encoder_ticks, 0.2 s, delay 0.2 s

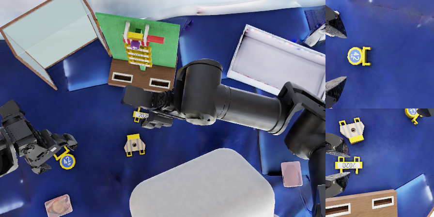R joints -43 -20 64 -110 -49 82 -4, 344 58 61, 14 37 -92, 94 -34 0, 32. L joints -46 80 -79 -112 157 24 62, 250 317 58, -17 -11 -98, 50 -87 1, 79. Camera 151 33 1132, 18 -3 -98, -15 -99 0
1556,1817,2774,800,1487,2980,2000,32,1520,2959,1150,778,3832,2320,2748,79

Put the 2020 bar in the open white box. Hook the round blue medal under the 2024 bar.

1539,1817,2862,884,1515,2874,2023,33,1552,2913,1125,833,3780,2312,2689,61
